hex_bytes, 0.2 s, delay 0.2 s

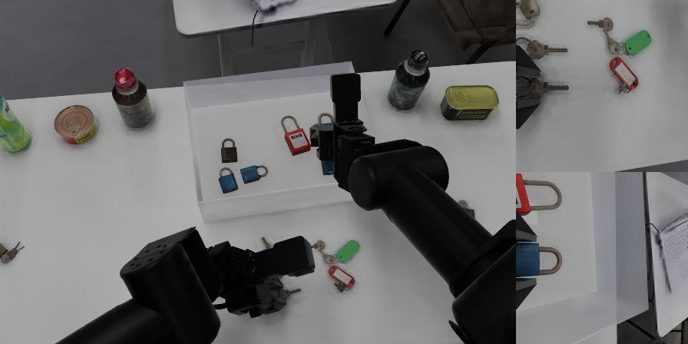R 139 842 556, -6 71 71, 100 0 8, 37. L 28 850 234, 46 88 8, 15 0 -99, 22. Camera 870, 0 88 48, 100 0 0

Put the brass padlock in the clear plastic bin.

8358086E68008008008858257EC6F981F82D7B5AB3
